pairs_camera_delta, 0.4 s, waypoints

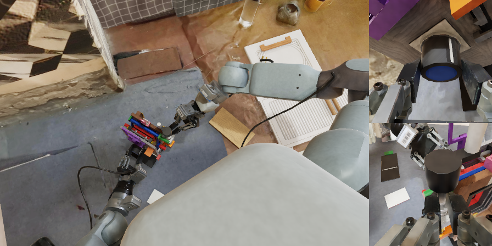R -57 40 978, -71 61 36, -56 -79 24, 10. L -180 100 1058, 15 -76 63, 64 56 53, 43. Camera 1202, 0 -29 -96

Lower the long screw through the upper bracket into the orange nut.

R: position x=+2 y=+0 z=+4 rotation rx=+0.3 ry=+0.9 rz=-0.1 grip=-10 | L: position x=+0 y=+0 z=+0 rotation rx=+0.0 ry=+0.0 rz=-0.1 grip=-13
